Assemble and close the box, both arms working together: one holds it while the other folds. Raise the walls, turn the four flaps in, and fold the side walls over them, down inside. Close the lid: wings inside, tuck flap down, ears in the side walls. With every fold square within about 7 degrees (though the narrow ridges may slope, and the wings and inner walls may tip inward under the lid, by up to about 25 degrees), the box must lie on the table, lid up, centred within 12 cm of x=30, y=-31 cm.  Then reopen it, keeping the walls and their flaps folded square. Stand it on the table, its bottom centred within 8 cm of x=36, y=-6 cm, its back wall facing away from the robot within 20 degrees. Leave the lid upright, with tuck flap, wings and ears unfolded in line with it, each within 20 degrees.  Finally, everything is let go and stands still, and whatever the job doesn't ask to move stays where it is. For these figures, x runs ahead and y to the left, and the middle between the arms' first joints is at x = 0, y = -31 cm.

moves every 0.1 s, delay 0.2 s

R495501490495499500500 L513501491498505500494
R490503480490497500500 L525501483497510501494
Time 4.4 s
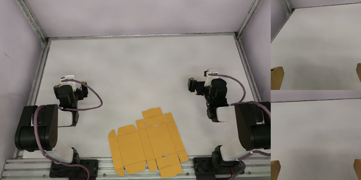C561 R572717384495541591600504504093 L411718379476539589597511521093

R486502471486496499500 L536501475496515501500
R484502466484495499491 L542498474496518502493
R485509463481496499491 L543499474496519502493
R486515462479497499495 L543503473494520502500
R487515462478497499495 L543506471493520502493
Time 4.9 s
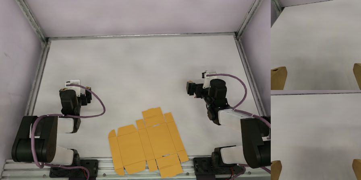C561 R568715377491549587600504509087 L420718373486542590599512510083

R488510464479498499495 L543507470493520502493
R489505466481498499500 L543508469493520502500
R489503466482498499495 L542509469492519503493
R490503464481499498495 L541510468492519503493
R490503464481499498500 L540510468492518503500
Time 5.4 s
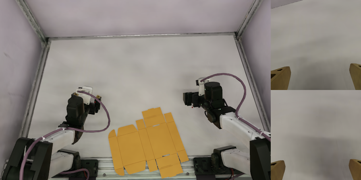C561 R561719364485568571599505515080 L437718363506546589598514486074

R490502464481499498495 L538511467491518503493
R491502463482499498495 L537511467491517504493
R491502463482499498500 L535510468492516504500
R491501463482499498495 L535508469493516503493
R491500463482499498495 L534505471493514502493
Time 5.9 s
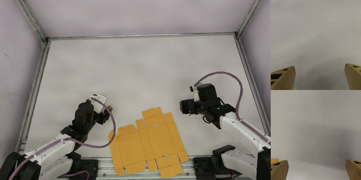C561 R555721351482582554598508520072 L454719352527553581591514460062

R490499463482499498500 L533502473494513502500
R490500462482499498495 L534498475495513501493
R490501461481499498495 L535493478497512500494
R490502460480499498500 L536493479497512500500
R490503459479498498495 L536495479496512501493
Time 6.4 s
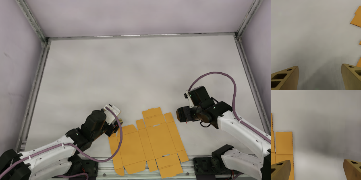C561 R550722339482591536597509524065 L469724338544561566577512438051

R489503458478498498495 L536496479496512501493
R489502458478498498500 L536495478496512501500
R489502458478498498495 L538495478496513500493
R489501458479498498495 L539495477496513500493
R490501457478499498500 L540496477495514500500
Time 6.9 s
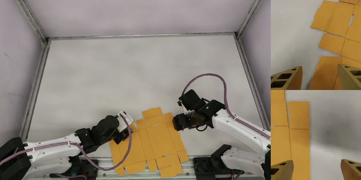C561 R544724328482597516595513528058 L484724328555566552562510422042

R495499467483500498500 L541495475495514499493
R499498478488502498500 L543494474495515498493
R503497486492502498500 L542494473494515498500
R503497489494501498500 L533493480495512497500
R503497490494501498500 L530492483496510497493
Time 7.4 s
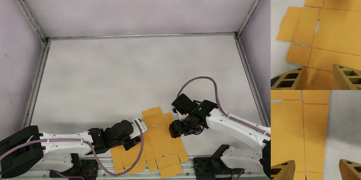C561 R540725318482598501594517528055 L497725319560571538547508412031

R503497490494501498500 L526493484496510497494
R503497491495501498500 L527493483497510497500
R504499493496500498500 L524493485497509497500
R503500495 L522493486497508497500
R502500498 L520492489498507497500
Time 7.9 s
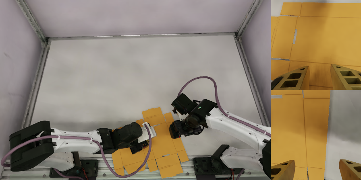C561 R540724317482598497595518527055 L505726313563573528537504407025

L519492489498507497500
L518492490498507497500
L518493490498507497500
L517494490498507498500
L515494491499506498500
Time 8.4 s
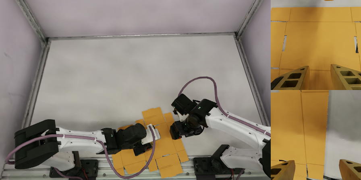C561 R541724315484599495595517526055 L509726311564573523532501405025

L513493492500505498500
L510493494500505498500
L510494495500504498500
L509494496500504498500
L509494496500504498500
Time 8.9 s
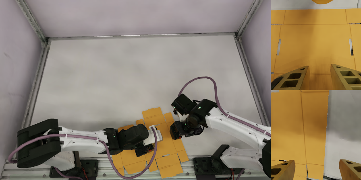C561 R541724315484599495595517526055 L511726309565573521530500405025

L508494496500503498500
L505497497
L502499498
hold
hold
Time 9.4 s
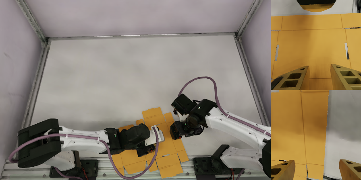C561 R541724315484599495595517526055 L513724308567572519527500404025

hold
R496509503501500499500 L497509503500500499500
R493517505501501497500 L494518506500501498500
R494517505501501498500 L492519506
R493518507503502498500 L488522506
R494518507504503498500 L489518508
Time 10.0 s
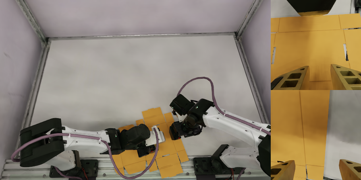C561 R541726315486599493595516527055 L514725308568571518526500403025

R496520506503503497500 L490517509501499498500
R499520505502503496500 L489517508
R502515504503503497500 L491512505
R503512502503503498500 L494509504
R503511501503502498500 L495508504
